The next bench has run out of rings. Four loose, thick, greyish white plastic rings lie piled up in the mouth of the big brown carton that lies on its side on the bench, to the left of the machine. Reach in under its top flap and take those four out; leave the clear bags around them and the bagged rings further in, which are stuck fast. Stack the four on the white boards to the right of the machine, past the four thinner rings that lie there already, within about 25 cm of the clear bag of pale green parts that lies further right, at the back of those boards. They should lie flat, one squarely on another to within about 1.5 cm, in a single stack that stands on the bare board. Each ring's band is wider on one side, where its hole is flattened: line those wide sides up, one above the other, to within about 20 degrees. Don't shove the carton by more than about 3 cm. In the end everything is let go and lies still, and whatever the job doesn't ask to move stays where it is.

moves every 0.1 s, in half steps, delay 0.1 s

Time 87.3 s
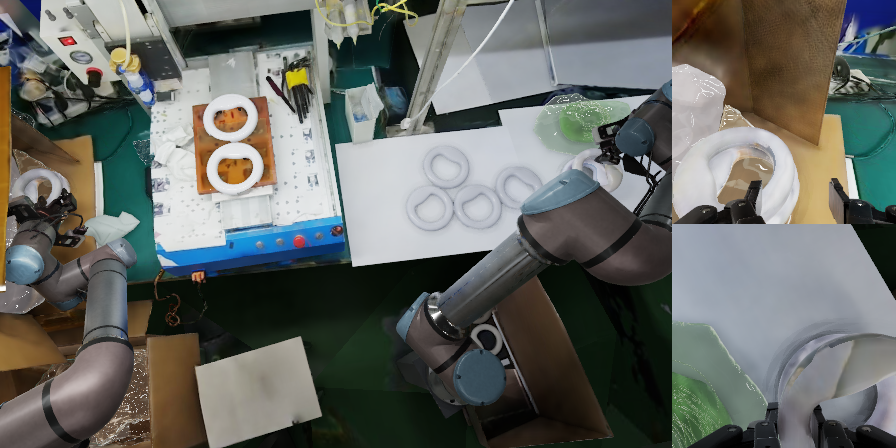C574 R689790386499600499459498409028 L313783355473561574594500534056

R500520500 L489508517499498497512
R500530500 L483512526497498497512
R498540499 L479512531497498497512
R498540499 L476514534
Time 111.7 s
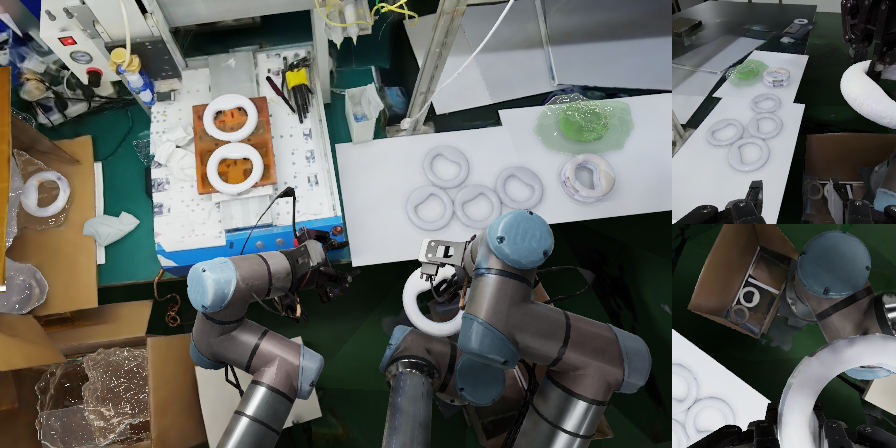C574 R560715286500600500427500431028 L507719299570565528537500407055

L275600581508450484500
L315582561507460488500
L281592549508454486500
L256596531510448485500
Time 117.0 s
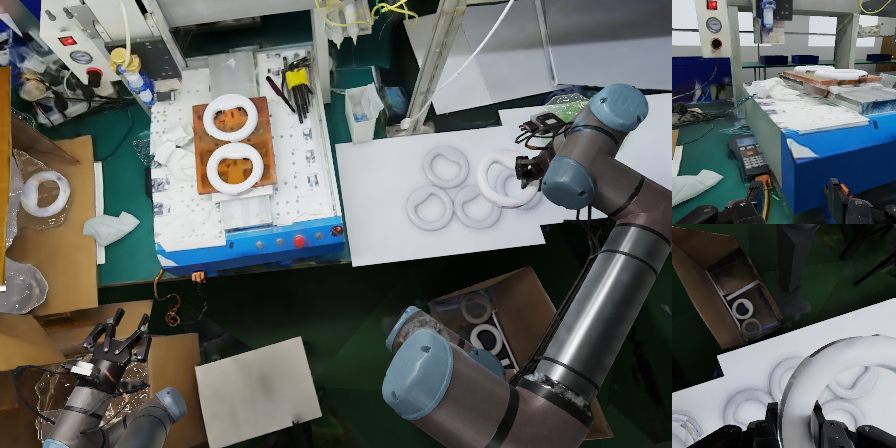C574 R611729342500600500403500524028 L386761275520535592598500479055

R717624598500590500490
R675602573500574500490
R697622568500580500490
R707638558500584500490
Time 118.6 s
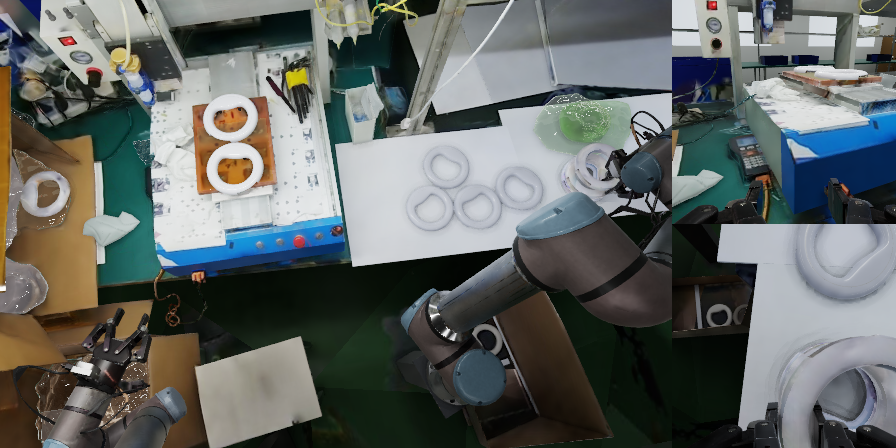C574 R686783360499600500478500597028 L386760275520535592598500479055

R506502500
R504500500
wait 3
L493502508498498499500
L474508528496494499500
L444520560493490497500
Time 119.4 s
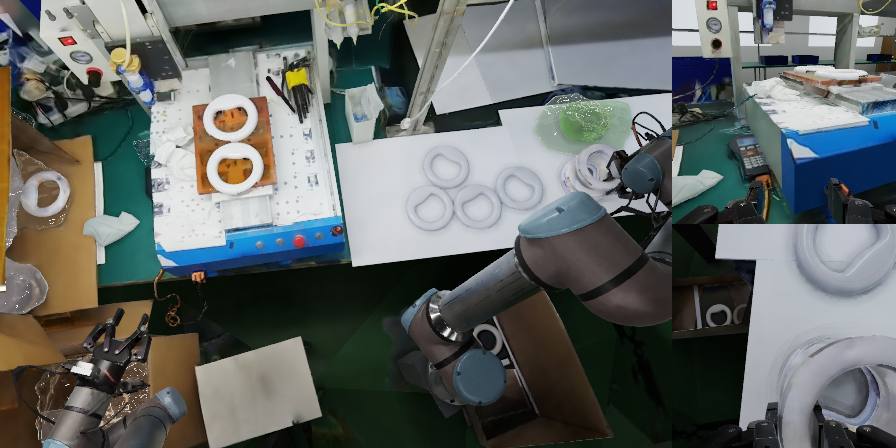C574 R687783360499600500479500598028 L386760276519535592598500479055

L410534598486484497500
L378548637481478495500
L347560670476474495500
L325570695472468494500
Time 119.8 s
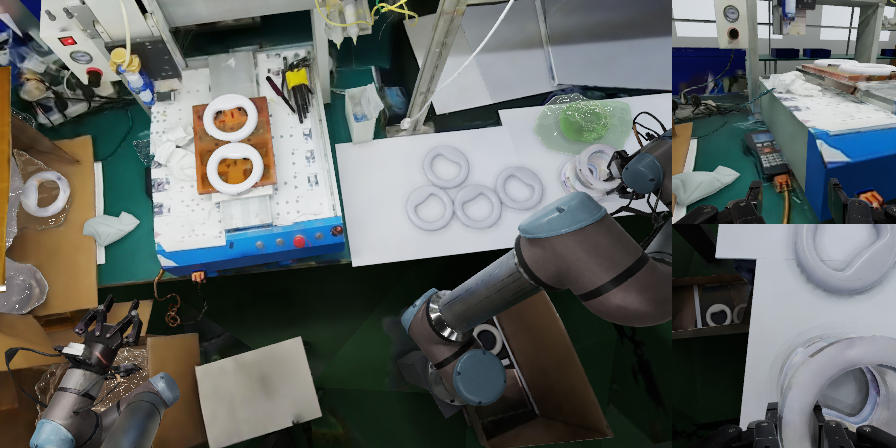C574 R687783360499600500479500598028 L376764286514539591599498485055

L361556656478474496500
L351562667476472495500
L345566676474468496500
L330574691469464497500
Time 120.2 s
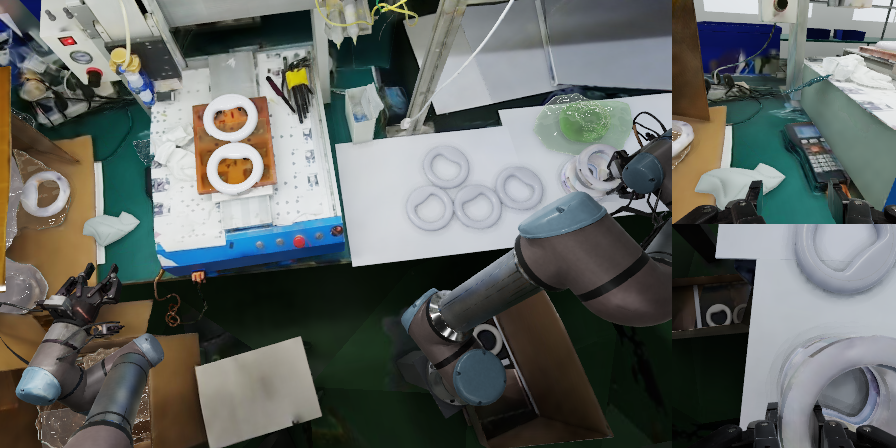C574 R687783360499600500479500598028 L358771307505548588600495498055

L365560653475472497500
L362562654475470499500
L366562651475468499500
L362564654472466500500
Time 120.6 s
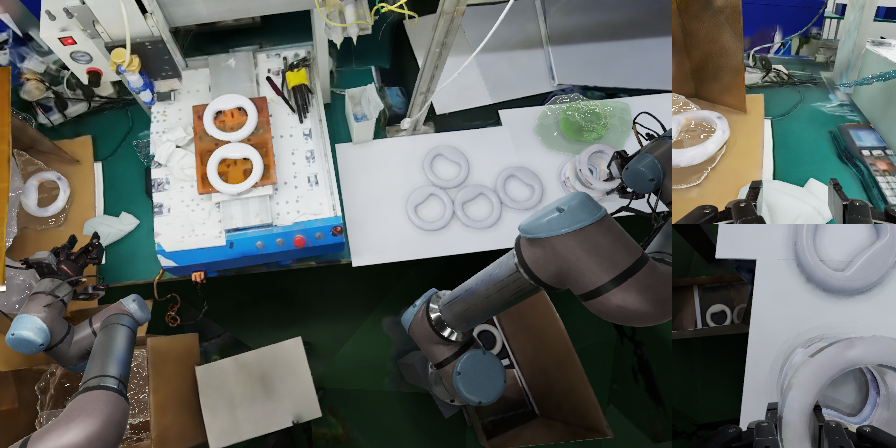C574 R687783360499600500479500598028 L339778328494557582599494511055

L366564651472466500500
L378558637473468502500
L396550616478472502500
L417542592481476503500
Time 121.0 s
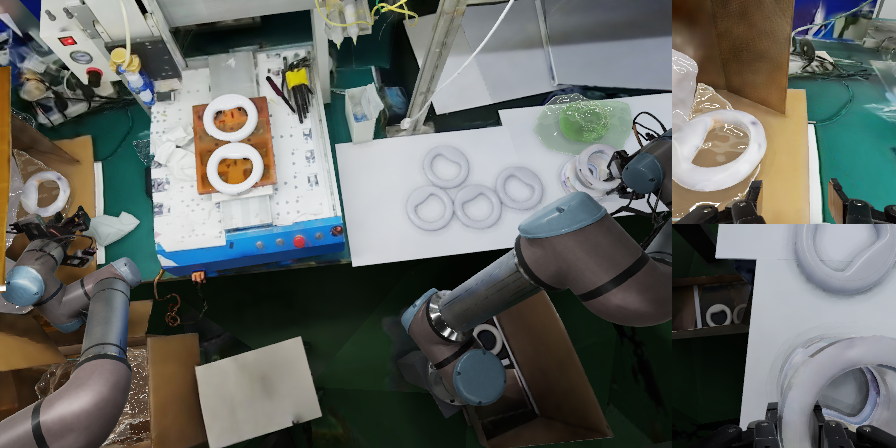C574 R687783360499600500479500598028 L323786346483566573597497526055

L442532565486482503500
L462522541491488501500
L480514522494494500500
L491510512
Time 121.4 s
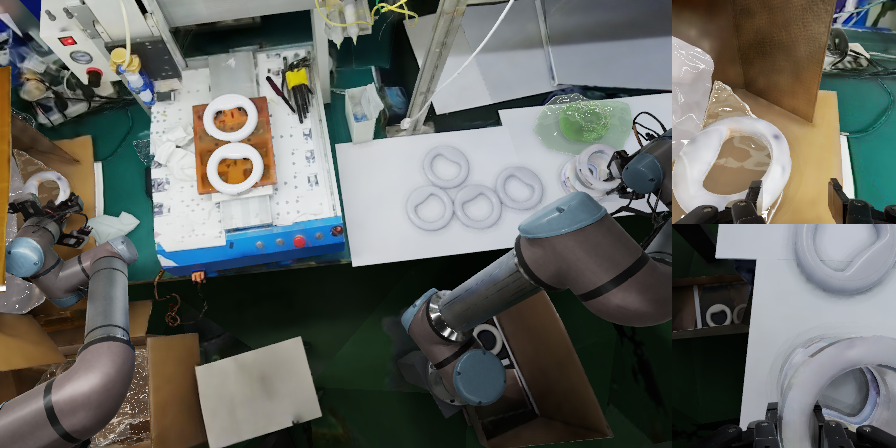C574 R687783360499600500479500598028 L315789355476570567594500533055

L496506505
L499506504
L499506502
L500506500
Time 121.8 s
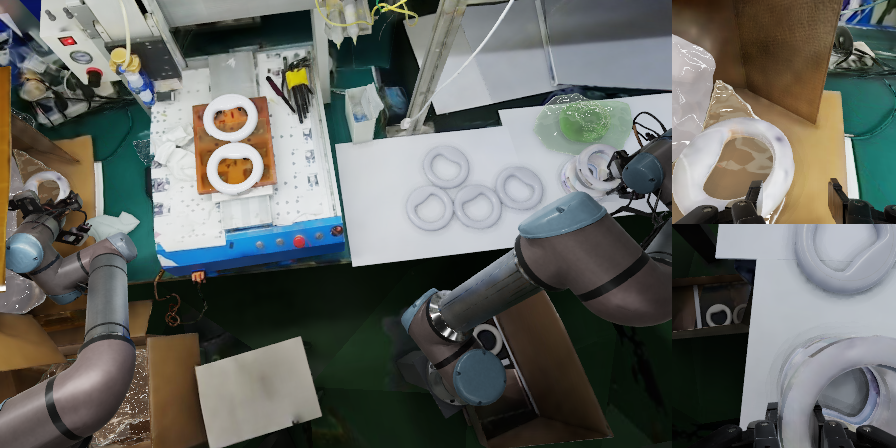C574 R687783360499600500479500598028 L314790356476571566594500534055

L500504500
L500504500
L500504500
L500504500
L500504500
L500504500
L500504500
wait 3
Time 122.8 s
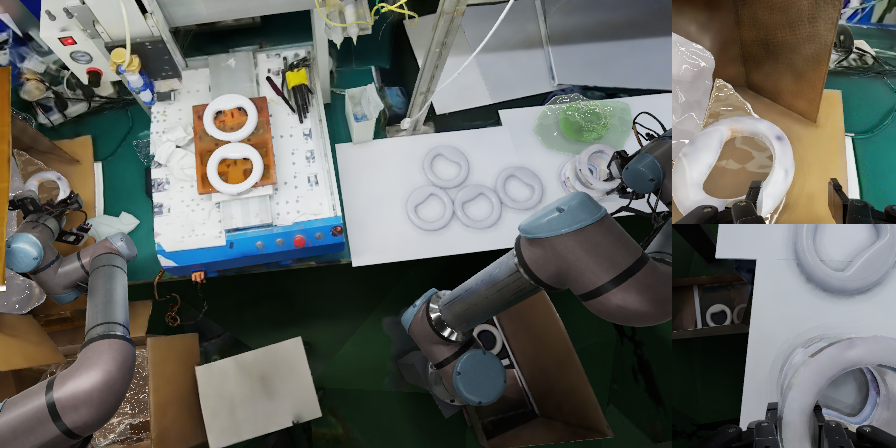C574 R687783360499600500479500598028 L314790356476571566594500534055

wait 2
R500510500 L494502509500500500513
R500520500 L490504515500500500513
R502530501 L484506524498500499513
R502536501 L480508529499500497513
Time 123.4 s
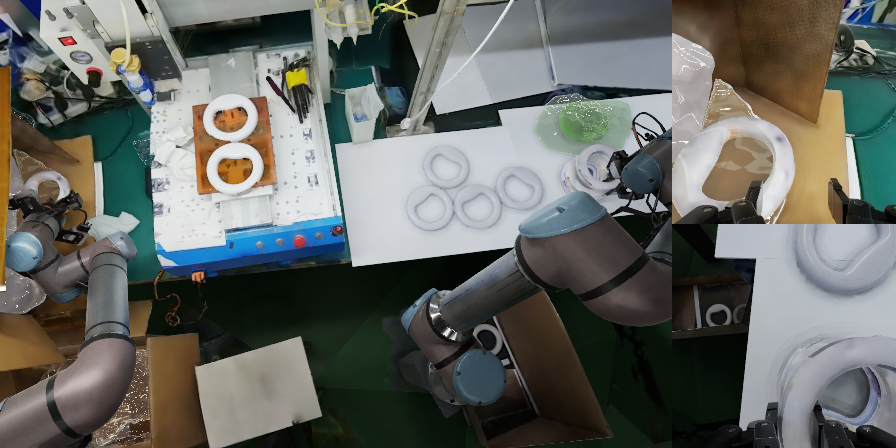C574 R687784360499600500479500598028 L314790357476571566594500534061

R502536501 L478510530
R502534501 L475510531497500497500
R502530501 L476512529
R500524500 L476516529495500496500
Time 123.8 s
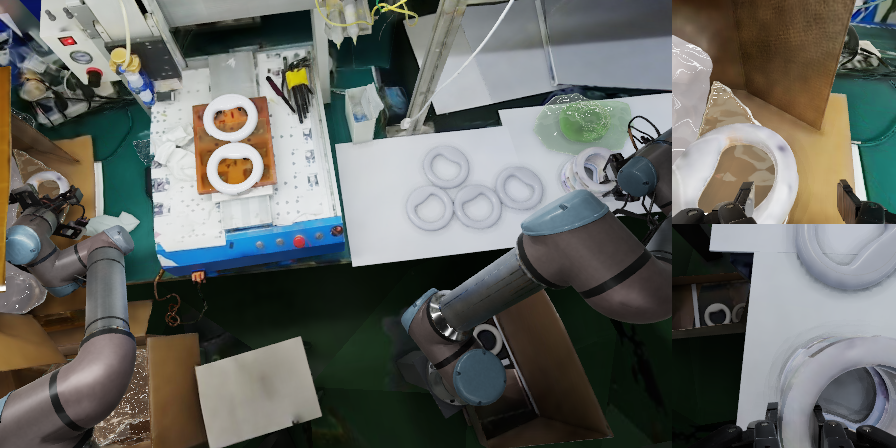C574 R687788360499600500479500598028 L311792360477572566594499534068

R500518500 L478520528
R500510500 L481524527495500496500
R500506500501500498532 L484530524495500496500
R500502500501500498532 L488532521494500498500
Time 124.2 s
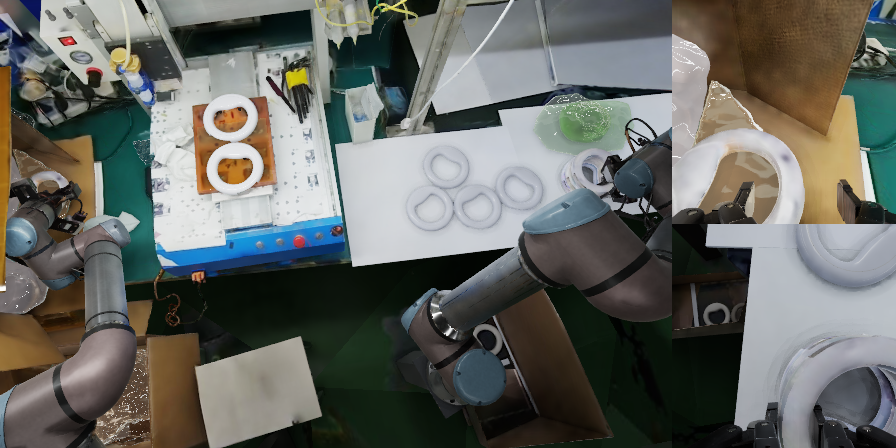C574 R687791360499600500479500598028 L309794364478573564594498534068

R500500500501500498532 L488534519494500498500
R500500500500500500532 L490534515494500498500
R500498500500500500529 L492532514494500498460
R502498501500500500513 L493528512494500498460
